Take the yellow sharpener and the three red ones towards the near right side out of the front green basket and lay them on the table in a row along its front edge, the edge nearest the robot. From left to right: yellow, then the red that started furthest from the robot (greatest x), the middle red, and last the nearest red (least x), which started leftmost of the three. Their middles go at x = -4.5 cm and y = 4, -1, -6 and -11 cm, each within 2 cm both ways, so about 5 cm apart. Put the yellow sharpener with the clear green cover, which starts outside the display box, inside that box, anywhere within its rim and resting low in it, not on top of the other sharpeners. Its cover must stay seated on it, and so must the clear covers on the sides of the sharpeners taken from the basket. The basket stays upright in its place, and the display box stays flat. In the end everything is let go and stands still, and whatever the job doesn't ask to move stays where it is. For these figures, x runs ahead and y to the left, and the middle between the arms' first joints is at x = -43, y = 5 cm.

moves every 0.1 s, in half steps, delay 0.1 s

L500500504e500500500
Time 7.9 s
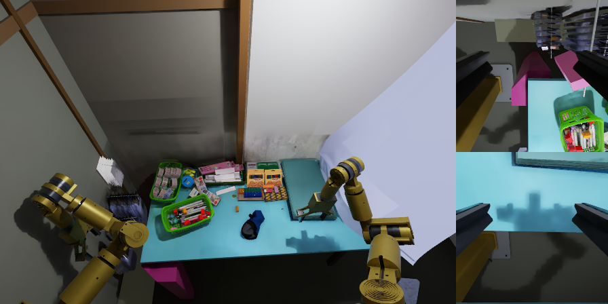C549 R594772375498600503600502507091e632722339 L358760342500600499494501600091e409708336

L493498516504500502500e500502500
L489496529508502506500e500506498
L486496541512504509500e500510496
L485494555514508509500e500512496
L489490568515510511500e500514494
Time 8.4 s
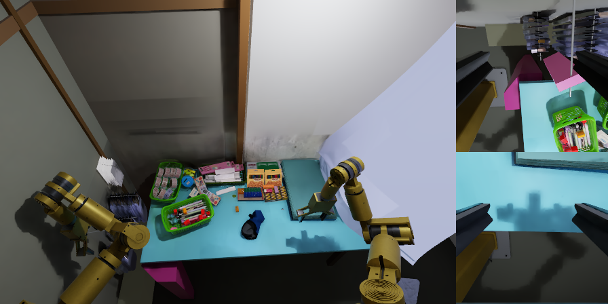C549 R594772375498600503600502507091e632722339 L357759350496600506498494600091e409710336

L494488576517512511500e500518492
L504486582520514509500e500520492
L516484589520516509500e500522490
L530484592520518509500e503524488
L546486590518522505500e503524486
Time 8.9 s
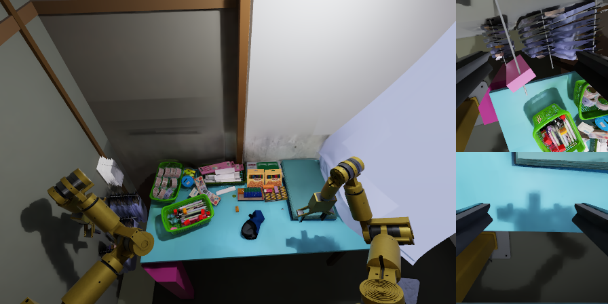C549 R594772375498600503600502507091e632722339 L359756372490596525513477596091e409715333

L564488585516524503500e501524488
L578490578516524501500e503526486
L591496569512526499500e503526484
L605502555508528496500e503524484
L614508540506528496500e505524482
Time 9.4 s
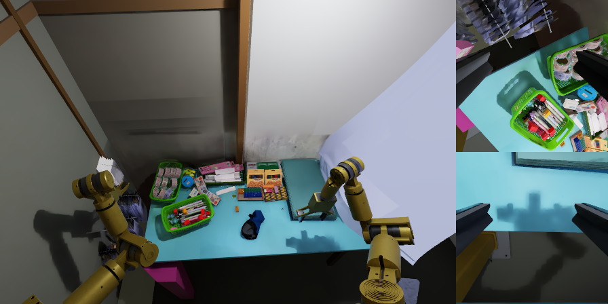C549 R594772375498600503600502507091e632722339 L382754394499592539535464587091e409721329

L619514526504526494500e505524482
L622520510500526492500e503522484
L620526494496526492500e503518484
L615528482492524494500e503516486
L607528473492520494500e503514486
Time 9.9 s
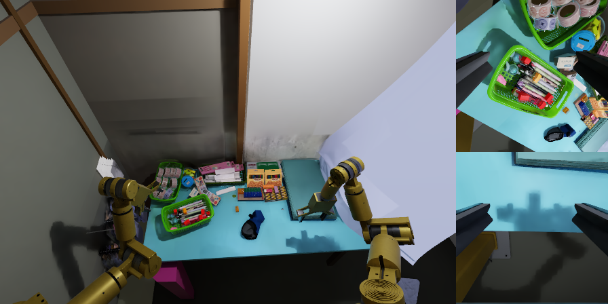C549 R594772375498600503600502507091e632722339 L415760396515592536553461575091e411727325

L594528469492518494500e503516486
L584528464490516494500e503512488
L568522465490512494500e502510490
L552518470494510496500e502508492
L535512480496508498500e500506494
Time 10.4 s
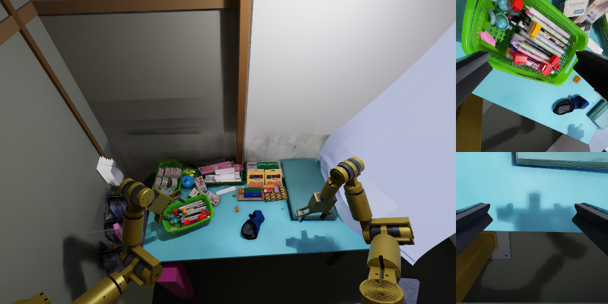C549 R594772375498600503600502507091e632722339 L439767386526594524562465570091e411731322

L521506489e500502498
L506498502e500500500
L500496506
L500494506
L500494506
L500496506
L500498504
hold
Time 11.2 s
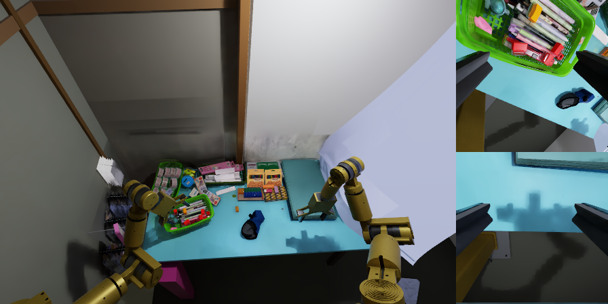C549 R594772375498600503600502507091e632722339 L443769384527594522564466568091e411731321

hold
L502496504502502502500e498496504
L509494514506512508500e493488512
L517494527509522516500e491480520
L520494535511526523500e487470525
L516500539513530529500e485464529
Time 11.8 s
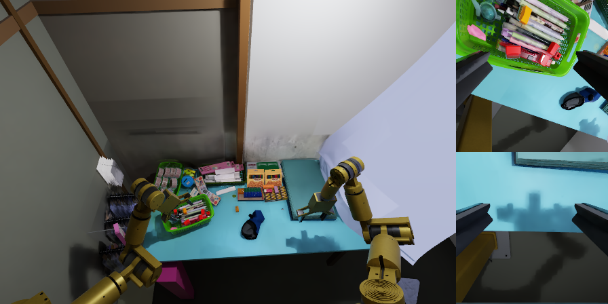C549 R594772375498600503600502507091e632722339 L447769387522595523574468559091e410729323

L502510540512530535500e485462529
L488520541508526534500e485458527
L474526543504522534500e485458527
L462526542504516532500e487460523
L454520538503510526500e487468517
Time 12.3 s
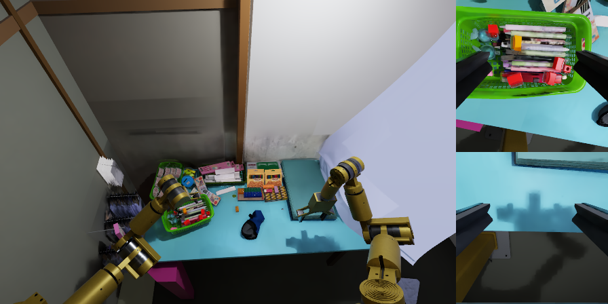C549 R594772375498600503600502507091e632722339 L446774397500596527593490535091e407719330

L456516530501504520500e489476513
L471508521501502512500e494486508
L488502509e496496504
L496500502
hold
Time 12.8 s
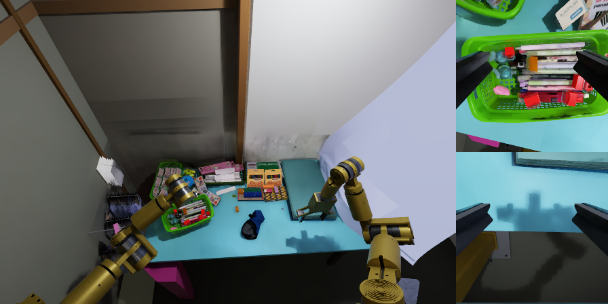C549 R594772375498600503600502507091e632722339 L439777403490595528595501531091e405714333

hold
hold
hold
L500512500500502500460
L502524502500504500460
L500528502500504500460
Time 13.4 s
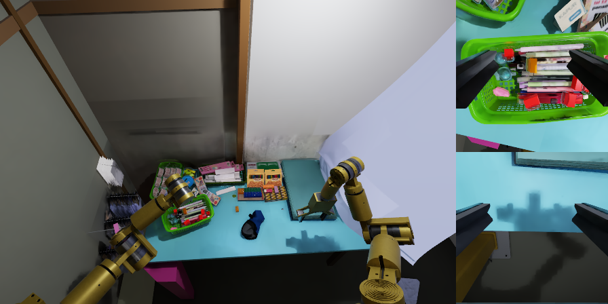C549 R594772375498600503600502507091e632722339 L439777403490595529595500530070e404714333

L500530500500504500474
L500530500500504500490
L498518498e482500505
L498518498e482498507
L492524506
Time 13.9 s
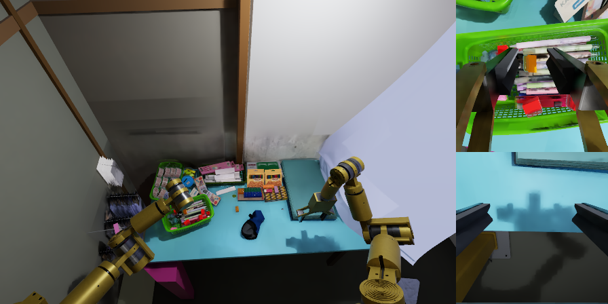C549 R594772375498600503600502507091e632722339 L440784403491595529596500527034e402718332

L496528502
L498530498
L500520498
L498518498
L500520500e490500504
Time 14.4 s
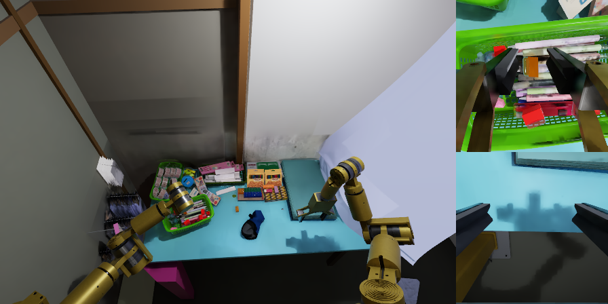C549 R594772375498600503600502507091e632722339 L440790404491595530596500527034e401720332

L498514498498500500482e490496504
L492502502500500502482
L500500500500500500490
L502500500500500500494
L500500500500500500494
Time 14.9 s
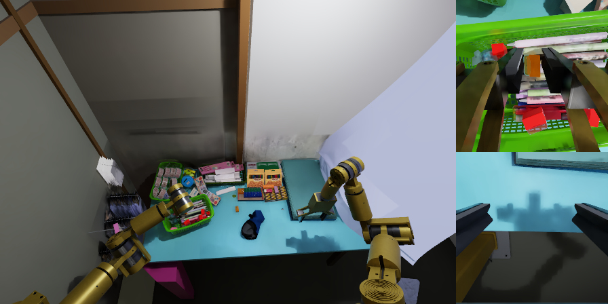C549 R594772375498600503600502507091e632722339 L439792403491595529596501527022e400720332

L500500500500500500494
L500488500500500500504
L500476498
L502470500
L502470502
L502470500
L500472500
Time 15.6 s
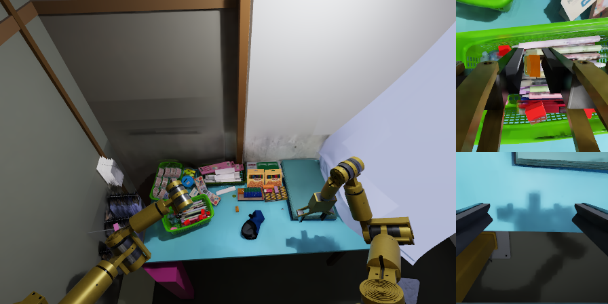C549 R594772375498600503600502507091e632722339 L438787403491595529596501528022e400717333

L502470500e491476512
L502470500e489474513
L494476506
L498486504
L500488500
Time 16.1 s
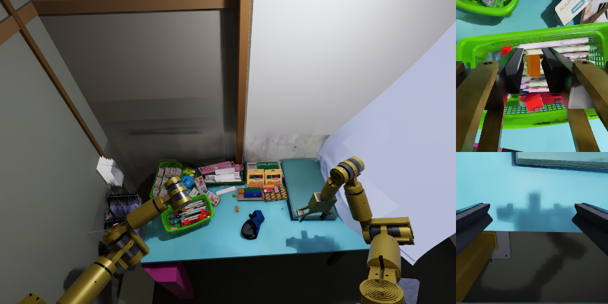C549 R594772375498600503600502507091e632722339 L439780403491595529596501527022e399713335

L500492500
hold
hold
hold
L535498484502508500500e510500496
L613498435504528498500e533502488
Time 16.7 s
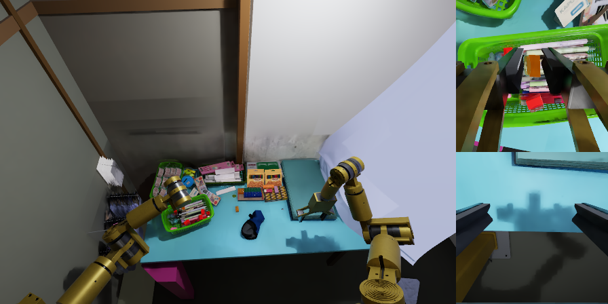C549 R594772375498600503600502507091e632722339 L440779402491595529596501526022e400712335

L687508367504550498500e557504477
L704522310500562500500e570504467
L664530298498560504500e566504465
L595524355498540504500e543502476
L535512438500516502500e519500489
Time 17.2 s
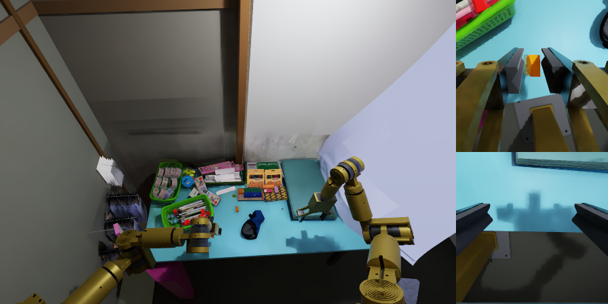C549 R594772375498600503600502507091e632722339 L481782364505595531598500483022e412712329

L507502488
hold
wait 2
L500514500
L500524500
L500530498
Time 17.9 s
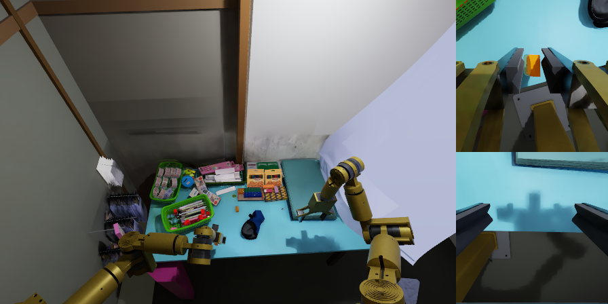C549 R594772375498600503600502507091e632722339 L484785359506595530598501478022e414713328

L498530500e490500506
L498530500e490496507
L496526504
L498528502
L498528500
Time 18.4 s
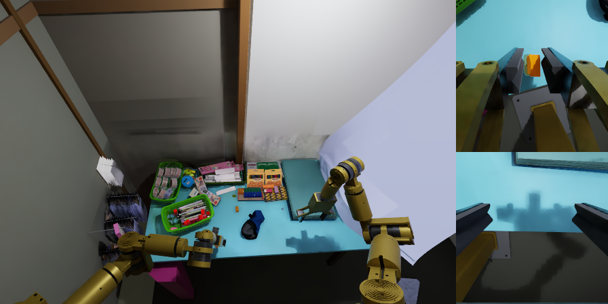C549 R594772375498600503600502507091e632722339 L484792359506595530598501478022e413714328

L498520498
L498520500e494494506
L498526500e494494506
L496526506
L498524502
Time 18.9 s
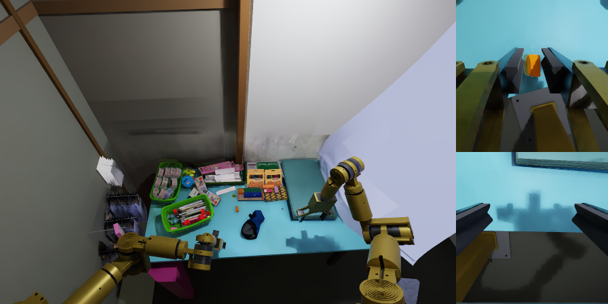C549 R594772375498600503600502507091e632722339 L484799359506595530598501479022e412716328

L498518500
L498516498
L498510500500500500514
L500504500500500500510e498492506
L500500500500500500506e498490506
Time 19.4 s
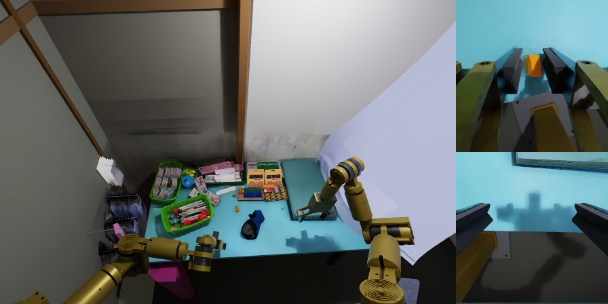C549 R594772375498600503600502507091e632722339 L484803358506595530598501479028e411717328

L498498504
hold
hold
L500488500
L500476500
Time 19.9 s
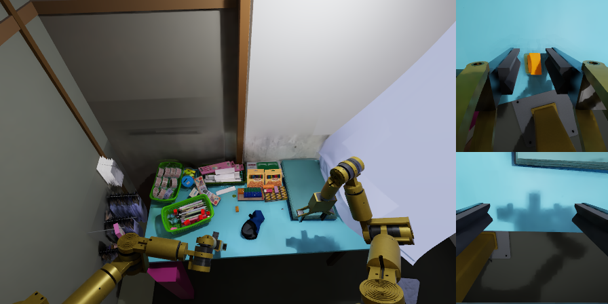C549 R594772375498600503600502507091e632722339 L484803359506595530598501479031e411716328

L502470500
L502470500
L502470502
L502470502e499468512
L502470500e499466512
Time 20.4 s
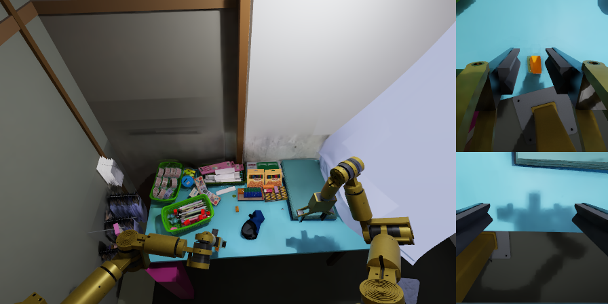C549 R594772375498600503600502507091e632722339 L483796358505595530598501479031e411713330

L500468506
L500480504
L502488502
L500490500
L500492500
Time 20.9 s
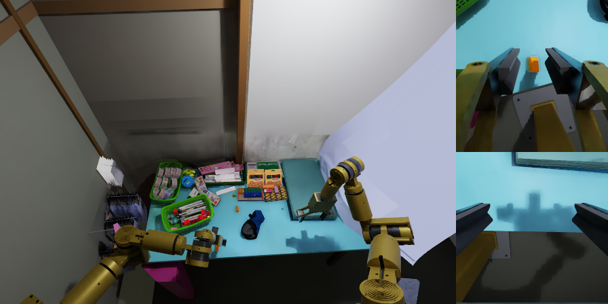C549 R594772375498600503600502507091e632722339 L484790359506595530598501479031e411708331

Le500488504
Le500488504
hold
hold
hold
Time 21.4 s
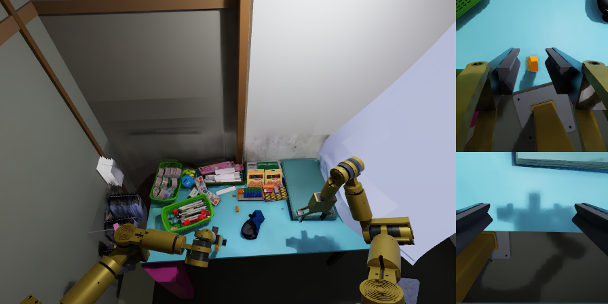C549 R594772375498600503600502507091e632722339 L484789359506595530598501479031e411706332

hold
L499496512500498500500e500498500
L498486544502490498500e502496500
L494476580506482496500e504492500
L481468607506478496500e504490500
L464464620506474498500e506488500
L450466618506472498500e508488498
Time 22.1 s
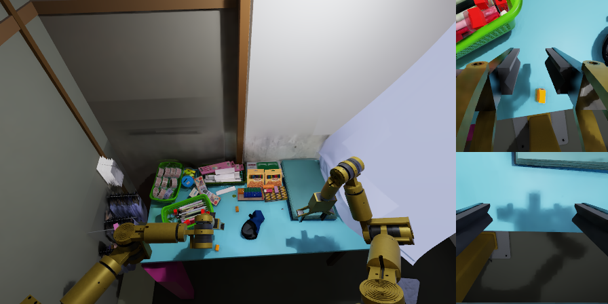C549 R594772375498600503600502507091e632722339 L480784378502594534600500493031e412704332

L439472605504472500500e506488500
L436482583502474502500e508488498
L445488559500482502500e506492498
L466494534500490500500e502496500
L489498511e500498500
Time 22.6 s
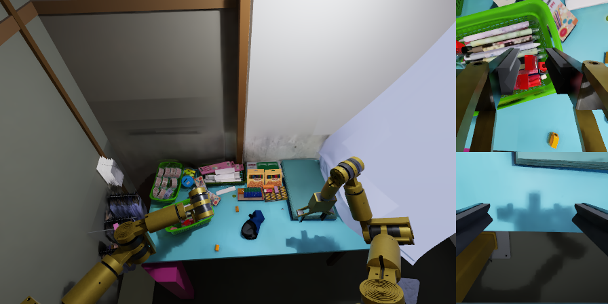C549 R594772375498600503600502507091e632722339 L465779401494593536599501514031e413702332

hold
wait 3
L500512500498500500500
L500524500496498500500
L500528498
L502528498496500500500
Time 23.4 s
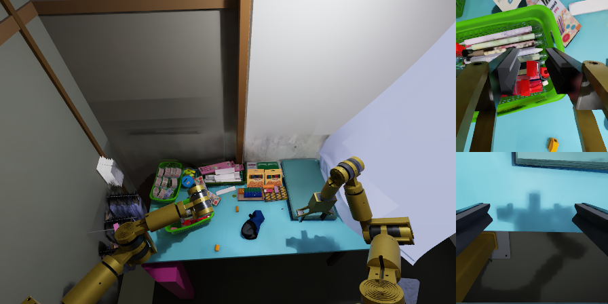C549 R594772375498600503600502507091e632722339 L464781402494593536599500516031e414702331

L500530498e508496496
L500528498496498500500e508494496
L496528502
L498524500498498500500
L500522500
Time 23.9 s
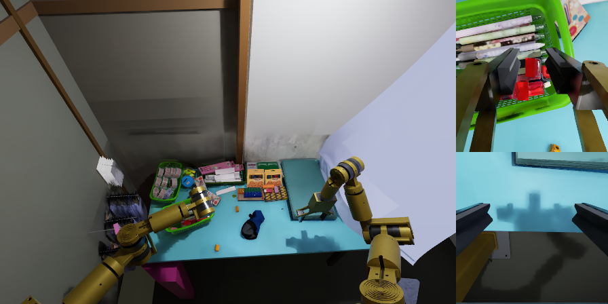C549 R594772375498600503600502507091e632722339 L464788402494594533599500517031e416703330

L500522500
L500512498498502500486
L500504498498502500486
L500500500500500500492
hold
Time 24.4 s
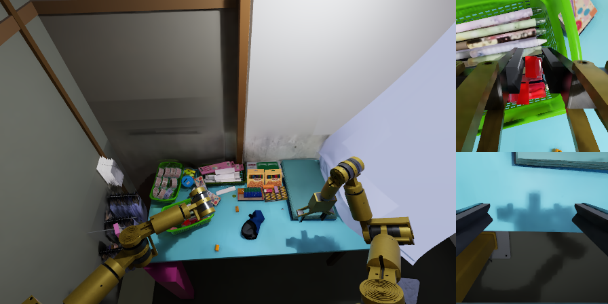C549 R594772375498600503600502507091e632722339 L464792402494595532599500516022e417704329

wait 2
L500488500500500500506
L500476500
L500472500e494472510
L502470500e493470512
L496466508
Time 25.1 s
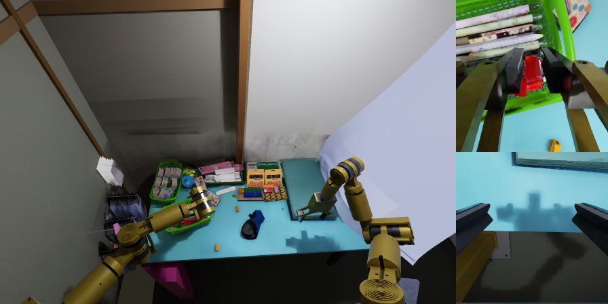C549 R594772375498600503600502507091e632722339 L465788400495595531599500515022e416701330

L498468504
L500470500
L500472500
L500480502
L500480502e500476504
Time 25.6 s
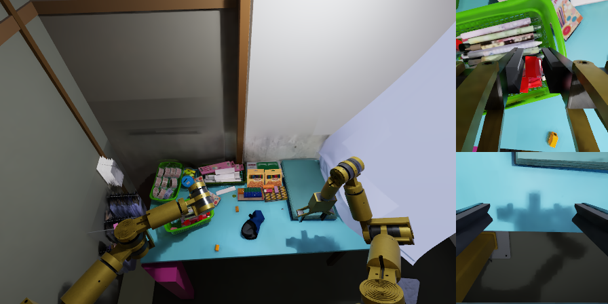C549 R594772375498600503600502507091e632722339 L465781401495595531599501515022e415696332

L500474500e498470504
L496466506
L500468502
L500478500
L500492502
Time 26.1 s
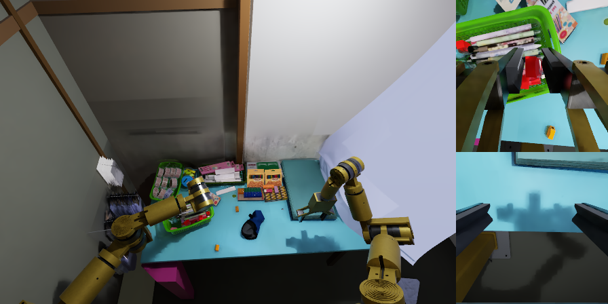C549 R594772375498600503600502507091e632722339 L465775401494595531599501516022e415691333

L500498502
L500500500
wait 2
L511506489500506502500e504504498
L534520462498520504500e504516496
L564534425498540506500e502530496
L587542394496554504500e500544494
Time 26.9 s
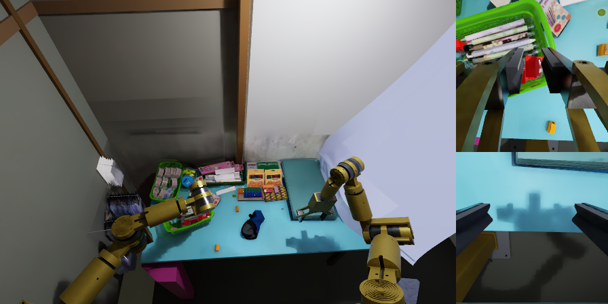C549 R594772375498600503600502507091e632722339 L470776396496595532600502505022e415693332

L598538375496560502500e500550492
L597528367498560498500e500550490
L586516372498556494500e496546490
L565506395500544494500e498538492
L539502434500524496500e500524494
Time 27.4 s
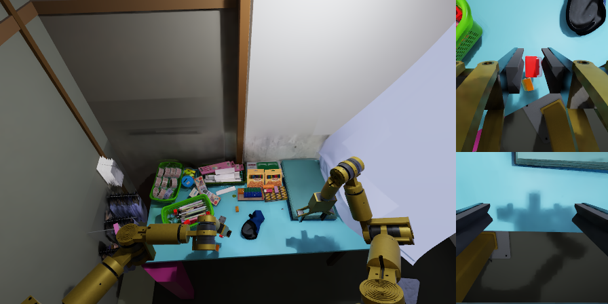C549 R594772375498600503600502507091e632722339 L493782365513595529589502454022e415704330

L515502473498508498500e500510498
L502500494
hold
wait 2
L502512500
L500524500
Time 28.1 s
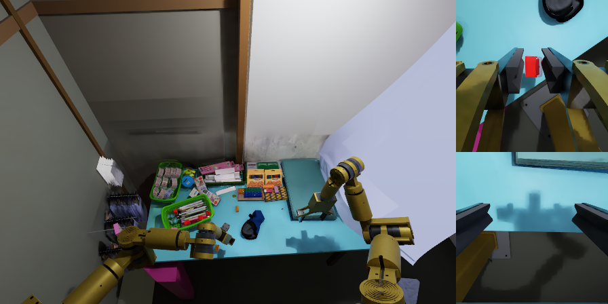C549 R594772375498600503600502507091e632722339 L497782359516595527585500447022e415706330

L498530500
L500530500
L498530502e492498506
L498530502e492496508
L494526508
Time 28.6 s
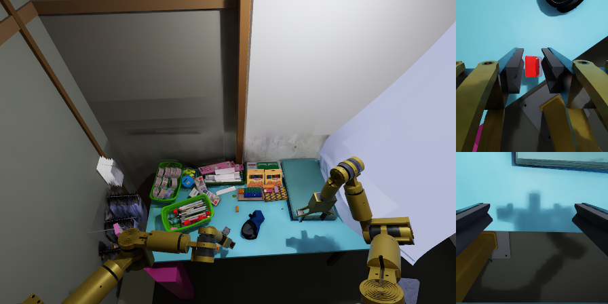C549 R594772375498600503600502507091e632722339 L497791358517595526585500447022e415709329

L498528502
L498520500
L498520500
L500526502e496500504
L498528502e496498504
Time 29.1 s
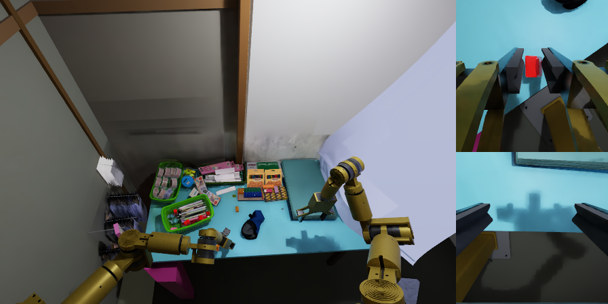C549 R594772375498600503600502507091e632722339 L497796359517595527584500447022e414711329

L496522506
L498522504
L498512502
L498510500
L500514500
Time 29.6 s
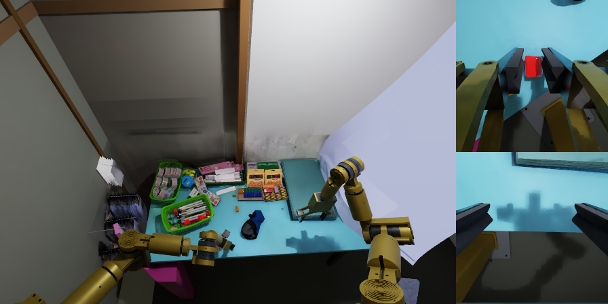C549 R594772375498600503600502507091e632722339 L497801360517595527585500447022e414712329

L498510500500500500514
L500502500500500500511e498492506
L500500500500500500507e498490506
L500498504
hold
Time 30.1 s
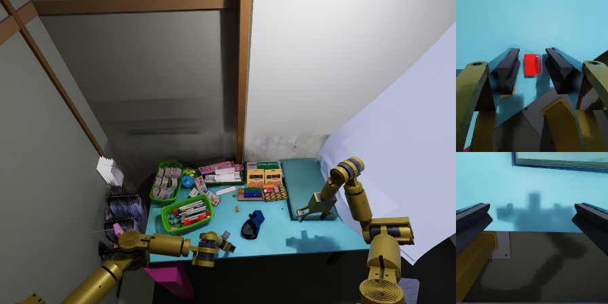C549 R594772375498600503600502507091e632722339 L497803359516595527584500446032e414712329

hold
L498488500
L498476500
L502472502
L502470502
L502470502
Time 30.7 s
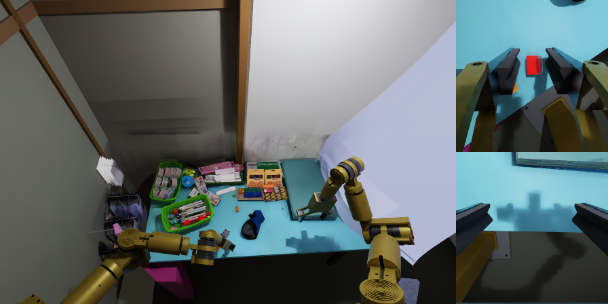C549 R594772375498600503600502507091e632722339 L496799359516595527585501447032e413709330

L502476502
L500488500e498482506
L500498500e498486506
L500498504
hold
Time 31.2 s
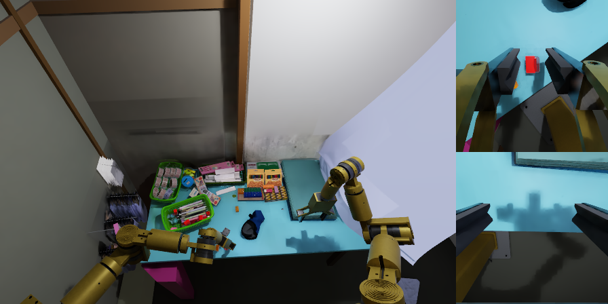C549 R594772375498600503600502507091e632722339 L497795359517595527584500446032e413706331

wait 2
L497492516502494498500e498502500
L487468553506482496500e496506500
L469446593508466494500e496508500
L442438613506450492500e494512500
L412446612502442494500e494516498
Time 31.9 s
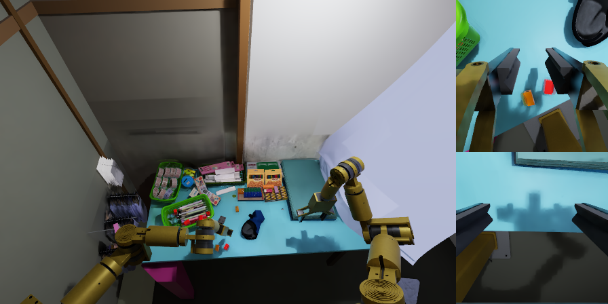C549 R594772375498600503600502507091e632722339 L491786375513593535593500465032e412707331

L389466595498440498500e496518498
L383486566494444500500e496518498
L398500537494456502500e496516498
L437504515494472502500e500508498
L480504503496490502500e504502498
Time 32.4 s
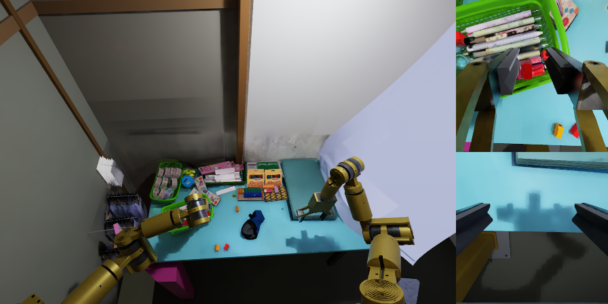C549 R594772375498600503600502507091e632722339 L463779395495593536599500512032e411711331

hold
hold
hold
hold
L500510494500488500508
L499520488500474500508
